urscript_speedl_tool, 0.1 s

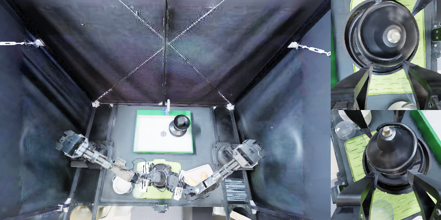R 35 969 4, -71 67 23, 35 4 94, 45. L -57 978 23, 45 89 0, 0 1 -100, 45. Camera 1141, 2 90 44, 100 -3 0

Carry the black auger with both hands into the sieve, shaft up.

speedl(in_tool([-0.056, -0.001, 0.049, 0.01, 0.00, 0.04]), a=5) # right
rq_move(75) # right
speedl(in_tool([-0.032, 0.001, 0.059, 0.00, 0.00, 0.00]), a=5) # left
rq_move(73) # left
